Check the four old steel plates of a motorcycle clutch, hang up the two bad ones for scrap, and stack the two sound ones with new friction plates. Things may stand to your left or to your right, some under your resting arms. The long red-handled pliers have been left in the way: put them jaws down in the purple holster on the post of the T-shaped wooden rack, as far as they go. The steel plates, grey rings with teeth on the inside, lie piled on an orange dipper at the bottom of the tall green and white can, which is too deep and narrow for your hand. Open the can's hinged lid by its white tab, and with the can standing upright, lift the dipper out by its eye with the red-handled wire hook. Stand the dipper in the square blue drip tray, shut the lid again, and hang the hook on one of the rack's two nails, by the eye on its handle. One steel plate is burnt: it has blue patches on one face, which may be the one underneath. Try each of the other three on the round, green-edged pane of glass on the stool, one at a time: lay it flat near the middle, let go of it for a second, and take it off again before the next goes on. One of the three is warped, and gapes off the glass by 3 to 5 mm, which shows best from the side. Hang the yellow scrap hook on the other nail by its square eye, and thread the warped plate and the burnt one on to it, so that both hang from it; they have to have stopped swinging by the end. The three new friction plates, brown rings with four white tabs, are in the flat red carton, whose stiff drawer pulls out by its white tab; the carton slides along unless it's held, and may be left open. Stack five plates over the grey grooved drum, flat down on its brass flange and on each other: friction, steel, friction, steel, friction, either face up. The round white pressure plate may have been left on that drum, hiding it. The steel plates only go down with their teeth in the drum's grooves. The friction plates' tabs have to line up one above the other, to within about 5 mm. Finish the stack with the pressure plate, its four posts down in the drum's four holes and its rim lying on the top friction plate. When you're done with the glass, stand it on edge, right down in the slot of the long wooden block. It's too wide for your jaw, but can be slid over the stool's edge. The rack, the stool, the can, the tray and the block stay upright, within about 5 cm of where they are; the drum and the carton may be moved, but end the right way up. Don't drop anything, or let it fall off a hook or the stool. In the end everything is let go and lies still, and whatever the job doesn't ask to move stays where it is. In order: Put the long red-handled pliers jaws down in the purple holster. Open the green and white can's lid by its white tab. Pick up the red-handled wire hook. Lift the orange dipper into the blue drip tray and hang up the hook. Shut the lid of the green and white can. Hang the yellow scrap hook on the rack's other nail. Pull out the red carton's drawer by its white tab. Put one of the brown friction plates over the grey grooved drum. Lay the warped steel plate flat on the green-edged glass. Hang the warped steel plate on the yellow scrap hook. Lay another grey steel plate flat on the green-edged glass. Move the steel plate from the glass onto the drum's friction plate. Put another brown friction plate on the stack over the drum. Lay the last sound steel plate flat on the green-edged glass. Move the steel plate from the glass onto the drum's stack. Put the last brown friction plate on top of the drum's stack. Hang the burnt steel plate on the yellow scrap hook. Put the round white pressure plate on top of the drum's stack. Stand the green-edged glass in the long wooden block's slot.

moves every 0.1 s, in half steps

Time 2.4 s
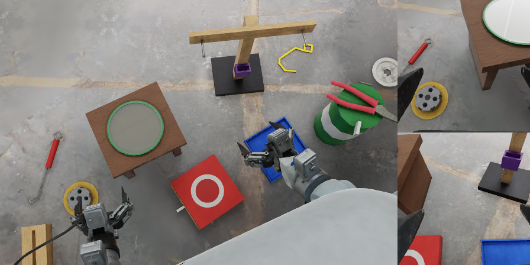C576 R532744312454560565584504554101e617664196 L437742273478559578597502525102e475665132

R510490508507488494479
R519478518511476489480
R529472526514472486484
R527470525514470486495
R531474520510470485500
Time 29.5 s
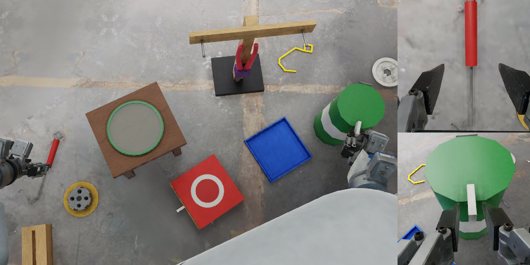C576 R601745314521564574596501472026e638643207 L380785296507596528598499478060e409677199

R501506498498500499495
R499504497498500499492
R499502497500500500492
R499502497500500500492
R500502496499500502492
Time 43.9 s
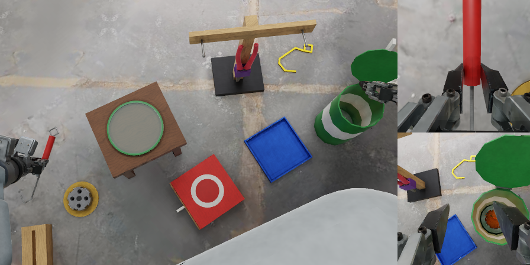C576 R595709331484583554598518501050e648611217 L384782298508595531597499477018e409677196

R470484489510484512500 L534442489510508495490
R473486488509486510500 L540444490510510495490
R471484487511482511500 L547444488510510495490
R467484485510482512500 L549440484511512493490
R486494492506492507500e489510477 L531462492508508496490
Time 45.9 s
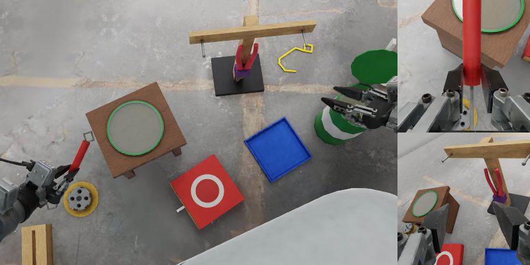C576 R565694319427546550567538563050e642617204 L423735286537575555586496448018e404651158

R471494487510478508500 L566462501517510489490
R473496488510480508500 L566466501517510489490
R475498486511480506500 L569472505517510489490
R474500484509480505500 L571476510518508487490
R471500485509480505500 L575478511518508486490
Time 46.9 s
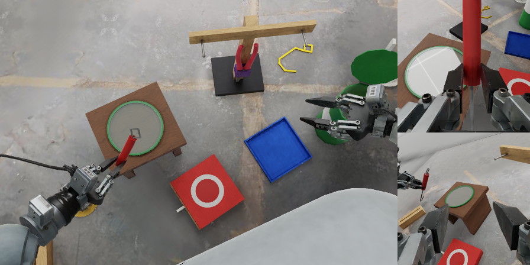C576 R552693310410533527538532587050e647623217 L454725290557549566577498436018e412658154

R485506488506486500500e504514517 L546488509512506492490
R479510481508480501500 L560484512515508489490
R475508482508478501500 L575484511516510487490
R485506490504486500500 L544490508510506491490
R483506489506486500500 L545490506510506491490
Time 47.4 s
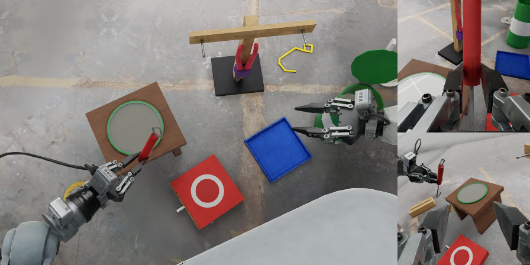C576 R547694305406531514523526594050e649625224 L468721292565535567572499431018e418666155

R477510481508480501500 L559488509511508487490
R474510477508476501500 L576486507512512485490
R485506488506486500500 L545492506508508490490
R485506490506486500500 L545492506506508489490
R479510481508480501500 L559492507507510488490
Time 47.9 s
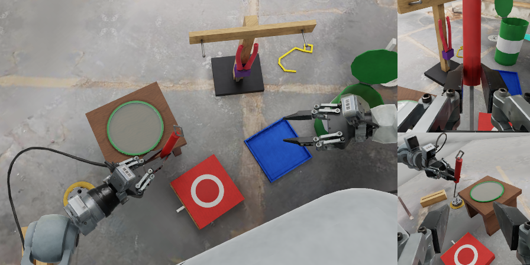C576 R541696300405530500506520598050e651627232 L482718293573523564566498425018e423673159

R474510479508478501500 L576488507510514485490
R483508487504486501500 L547494505506510489490
R494502498 L545496504504510491490
R500502504 L560492505505512487490
R500500504 L575490505504516482490
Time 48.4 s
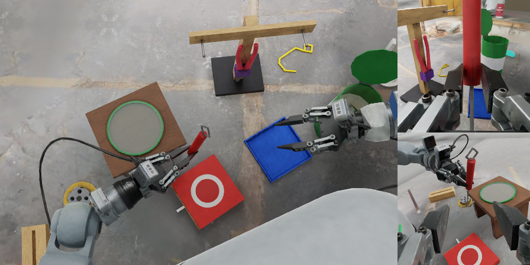C576 R538698297405529493498518598050e651628239 L498716294582510556557495418018e428681166

R500500504 L548496503502510490490
R500500504 L545496504502510490490
R500500504 L561494504503514486490
R500500504 L571492503504516484490
R500500504 L548496503502512490490
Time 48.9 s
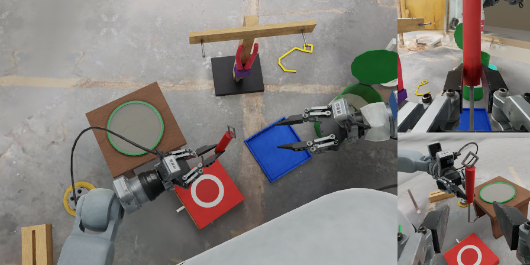C576 R538698297405529493498518598050e651628239 L513715295589500546546491412018e434689174

L537498503502508490490
L535496503504508491490
L538498501501508492490
L529498502500506494490
L523498502502506494490
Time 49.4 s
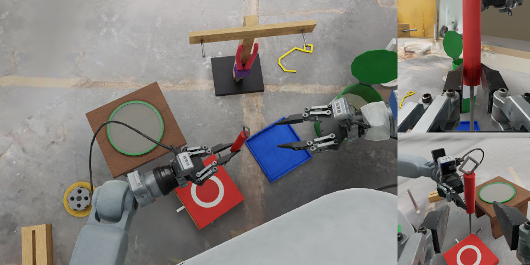C576 R538698297405529493498517598050e651628239 L521714295591493540540489409018e438692180

L517496500501504496490
L514496503501504496490
L515498501
L516498502500504496490
L515498501
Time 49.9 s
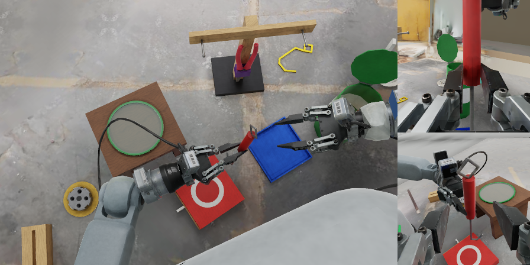C576 R538698298405529493498517598050e651628239 L525714295592490537536489408018e440694182

L510498502
L504498501
hold
hold
hold
R487506500502488501489
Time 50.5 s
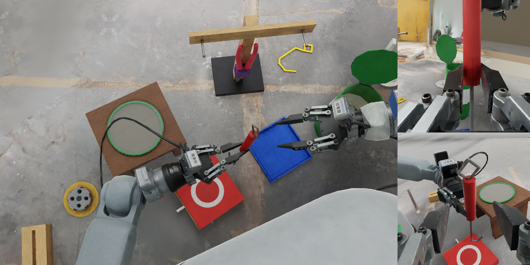C576 R538698297405529491496517598049e651627242 L526714295592490537536488407018e440694183

R475512499506474502489
R470514501506468502493
R471518502504470501500
R470520499504472501500
R470520499504472500500
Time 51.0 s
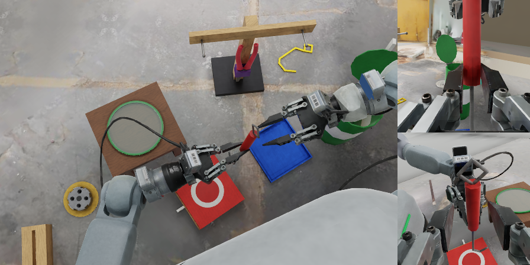C576 R530701297409528468471513595040e649625270 L526714295592490537536488407018e440694183

R485514501503482499500
R478504500
R479506494
R478504490
R480502490
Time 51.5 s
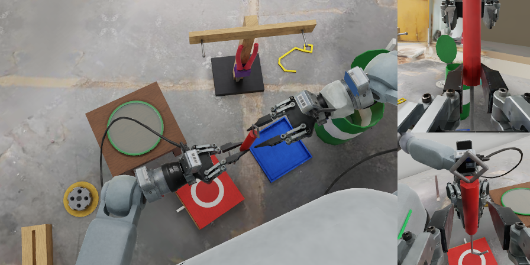C576 R526703296411529464466512593040e647633271 L526714295592489537536488407018e440694183

R482502491
R484502492
R484500492
R484500492
R488500493502498501500
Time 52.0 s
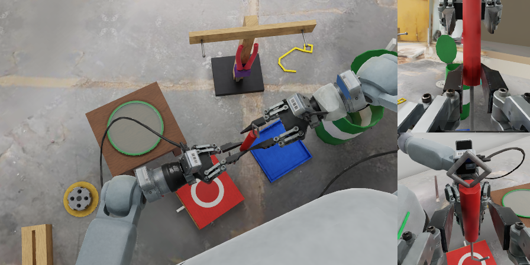C576 R522704295411529464466512593040e646637270 L526714295592489537536488407018e440694183

R493498495
R497498497
R497498497
R497498497
R499498497
R499498497
R499498497
R499498497
R499498497
R499498497
R499500497
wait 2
R501500498499500502460
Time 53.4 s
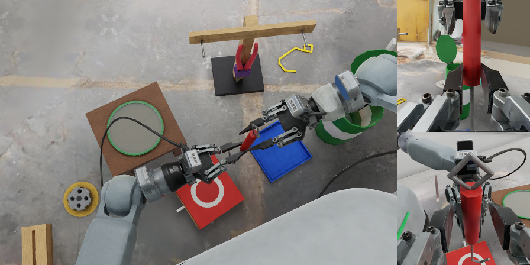C576 R522704295411528464465511593034e646637270 L526714295592489537536488407018e440694183

R501500498499500502460
R500502500500500500472
R500502500501500498483
R500502500500500500483
R502502501500500500483
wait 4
L500500500500500500523
L500500500500500500523
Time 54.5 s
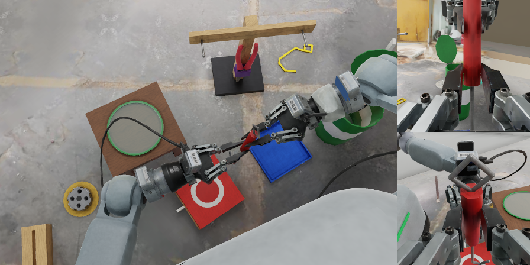C576 R522704295411528464465511593018e646638270 L526713295592489537536488407027e440694183

L500502500500502500519
L501502498500502500505
hold
L501504496
L501504496
L501504496
L501504498
L501504498
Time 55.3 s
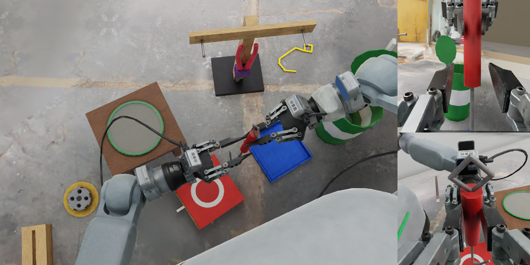C576 R522704295411528464465511593018e646637270 L526713295592489536535488407039e440694183

hold
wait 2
R524498511500502500490 L487502495
R548498520500504500490 L474504488
R565498531501514496490 L462506488
R568494530502522494490 L458506486
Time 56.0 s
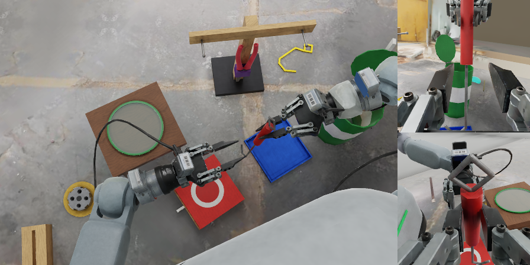C576 R531703299409528470472510595018e648627270 L521714293593489536535488407039e438693182

R555498514500516494490 L466506489
R556490515501520498490e523526383 L460512483500498504500
R565484527503526497490e520540356 L449514477500498506500
R553482529504526500490 L448512478
R554482527505524498490 L453516476498500512521
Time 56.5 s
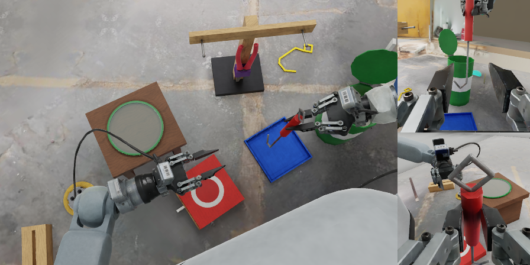C576 R546701304406532489491510599018e652627248 L510717288593493537536489407042e432689177

R561486525503526497490 L450528468495500519521
R554486522503522497490 L454522474496500518514
R554486522503522497490 L459524472495500519500
R560486527503524497490 L454532468493498525500
R554490522501522496490 L458528469493498523500
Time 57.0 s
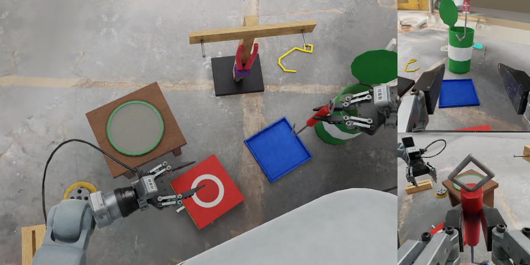C576 R560698310407534509512508599018e650627229 L498726280592514537538491408059e423680170

R555492523502522494490 L462524471496500522500
R562490528502524494490 L457530467495500526500
R555492523501522496490 L460526470493500523500
R557492526502522494490 L463526469493500523500
R563494526503526493490 L457532467495500526500
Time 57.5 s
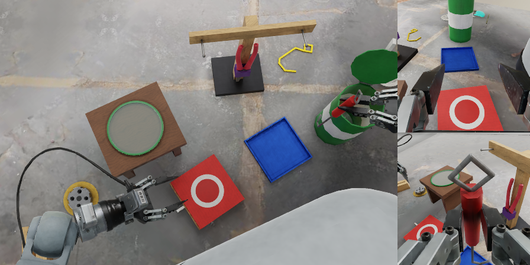C576 R575697316412539528532505595018e647625217 L488734272586535536540494409059e416670163

R555494523502522494490e484500458 L460526470496500522500
R554494520502520494490 L462526471494500521500
R557492526503522493490 L461528468493500523500
R555496523502522494490 L462524471494500521500
R530496511501512496490 L480512484498500512500
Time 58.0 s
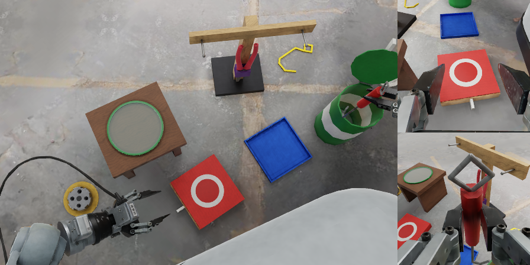C576 R587696321420542542548502588018e644624208 L478742265578552533541497409059e410661159

R524496511501510498490 L485510488498500510500
R527496512501510496490 L482512487498500512500
R527496512501510496490 L482512487498500512500
R522496510501508498490 L485508490499500508500
R519498507501508498490 L488506491498500506500
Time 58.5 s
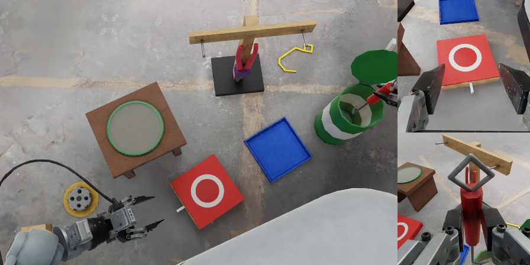C576 R593696323425544549555501583018e642623206 L473745261573560532541499409059e408657158

R519498507501508498490 L489506494498500506500
R515498506 L491506495500500506500
R512496507501504498490 L489506494500500506500
R516496508501506498490 L490506492500500506500
R512496507 L493502495
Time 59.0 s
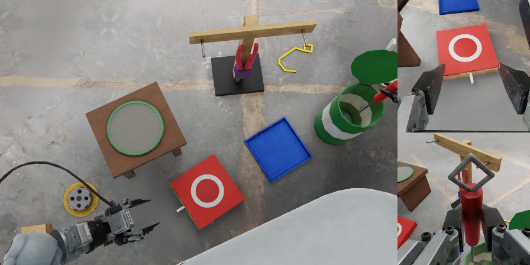C576 R597695324428545552559500581018e642623204 L471747259570564531541500409059e407655157

R505498504
hold
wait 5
R499512502
R499528502
R496546499498502499490
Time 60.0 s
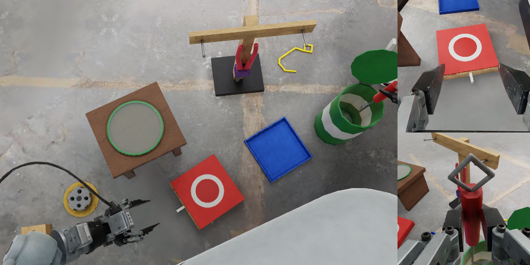C576 R597699325428545553560500580018e642625205 L471747259570564532541500409059e407655157

R498554499
R496562499
R498570499
R498560499499502502490
R498560499
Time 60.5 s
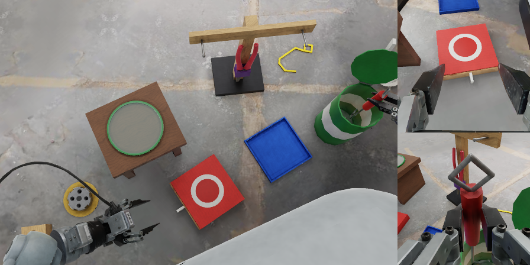C576 R597712325429545554561500580018e643630209 L471747259570564532541500409059e407655157

R498568499
R499560497
R499560497
R498568499
R498560499
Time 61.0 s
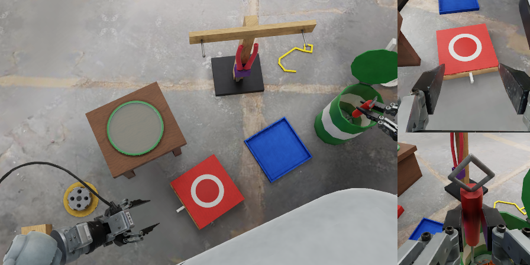C576 R597728325429545554561500579018e642639213 L471747259570564532541500409059e407655157

R500562500
R498568499
R499558497
R501538498e486534503
R500528500e485530499
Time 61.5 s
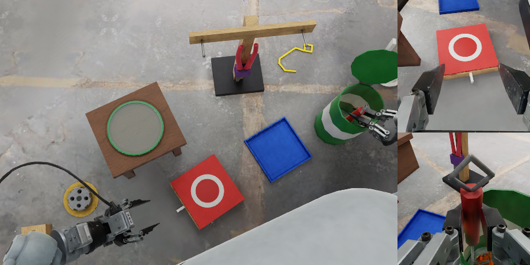C576 R597742325429545554561500579018e640649217 L471747259570564532541500409059e407655157

R498526499
R498524499
R504516506
R511508517
R515500523
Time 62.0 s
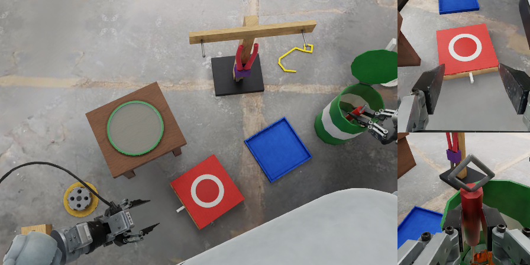C576 R599745327429545554561500579018e639652219 L471747259570564532541500409059e407655157

R515500523
R508490512
R502476505e499494491
R498468499e500488483
R496466499
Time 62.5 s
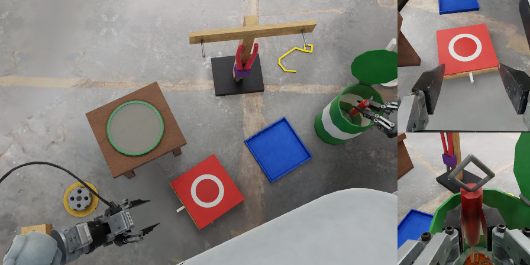C576 R601741330429545555561500579018e640651219 L471747259570564532541500409059e407655157

R495466496
R495466496
R496444499
R496420500
R493406502
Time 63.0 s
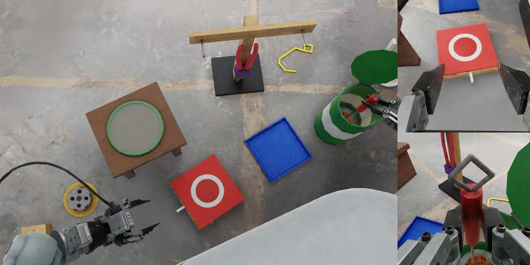C576 R601730329430546555562501579018e641644216 L471747259570564532541500409059e407655157

R492404499
R492406499
R492406499
R494406500
R494406500
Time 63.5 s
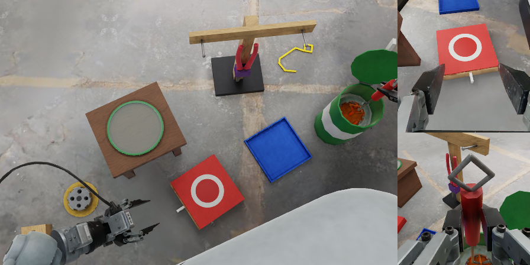C576 R601708330429545554561501579018e642633209 L471747259570564532541500409059e407655157

R494408500
R494408498
R494408498
R494408498
R494444500e493492485
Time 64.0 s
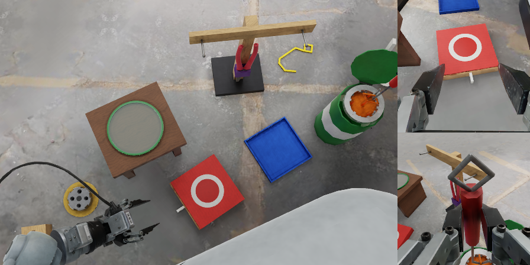C576 R601684330429545554561501579018e641624204 L471747259570564532541500409059e407655157

R494480500e496504494
R496496499
R496496499
R496496500
R496496500
R496496500
R496496500
R496496500
R497496501
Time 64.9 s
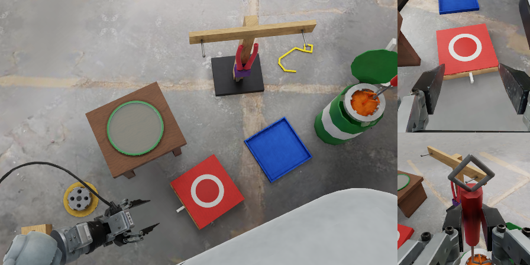C576 R600683329429545554561500579018e641625203 L471747259570564532541500409059e407655157

R498498499
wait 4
R472486494500492500490
R447474488500486500490
R457478490500488500490
R455484483498486499490
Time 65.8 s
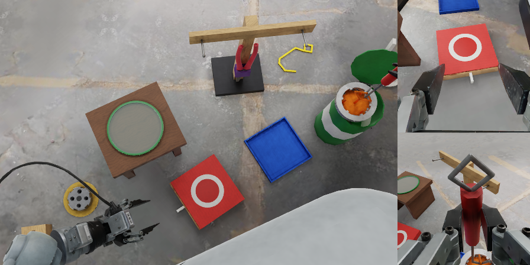C576 R593679328426545550556500583018e641624203 L471747259570564532541500409059e407655157

R445484475498480499490
R458488482500484500490
R464498476501484498490
R455504462499478497490
R458502465498480499490
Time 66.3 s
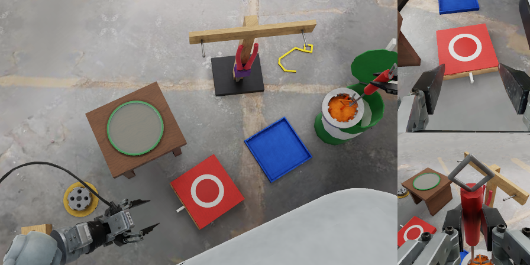C576 R581677321419546536540500592018e643622206 L471747259570564532541500409059e407655157

R460514464498480499490
R455528455498476499490
R460524464498482499490
R469536475498486499490
R467554479500486500490
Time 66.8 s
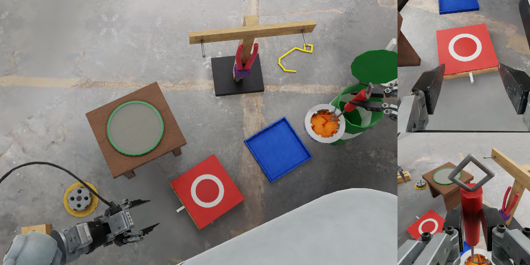C576 R572684313414546522525499597018e645622210 L471747259570564532541500409059e407655157

R473548486499490502490
R478550492497494501490
R477562493498494499490
R479560492
R479560494497496501490
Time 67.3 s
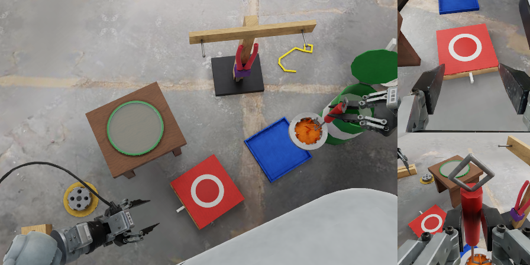C576 R566697310413546517519500598018e647626217 L471747259570564532541500409059e407655157

R477566493497494501490
R479562494498494499490
R479564494498494499490
R477562493500494500490e503532533
R481560493498494499490e500532528
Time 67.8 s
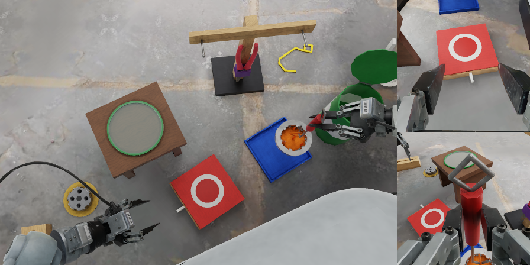C576 R560713309412546512513500599018e649631226 L471747259570564532541500409059e407655157

R489536496
R492528499
R491530496500498500490
R491532496
R493526497500498500490
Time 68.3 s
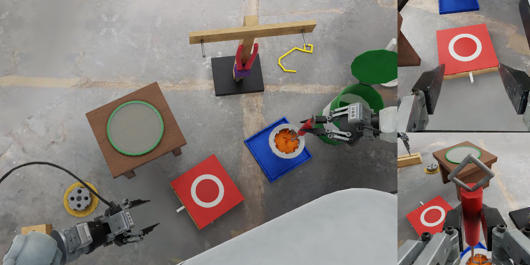C576 R557720308412546510511500599018e649635230 L471747259570564532541500409059e407655157

R494522498
R496518499498498499490
R496518499
R496516499
R497518497500498500490
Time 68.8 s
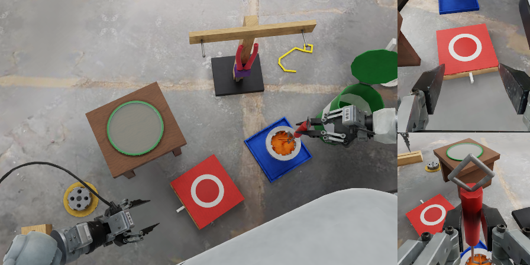C576 R556723308412546509510500599018e648637232 L471747259570564532541500409059e407655157

R499514497
R501508498
hold
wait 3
R501526498
R503550499
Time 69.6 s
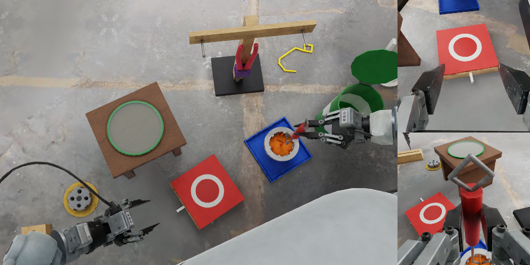C576 R555728307412546508509500600018e648640234 L471747259570564532541500409059e407655157

R502562501
R503562503
R502546501
R502532501
R501524503
